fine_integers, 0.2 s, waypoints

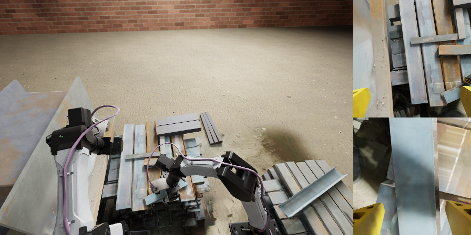R 198 96 19, -12 31 -94, 94 35 0, 66. L 275 324 318, 49 0 -87, -2 -100 -1, 94. Camera -110 63 858, 70 -4 -71, -7 -100 -1
19753,9592,1948,-16169,-23383,-2758,6597,27497,32371,31753,-30336,307,-7934,9440

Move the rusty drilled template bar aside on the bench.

19699,9511,1471,-16193,-23384,-2623,6622,27491,32371,31755,-30336,304,-7932,9440
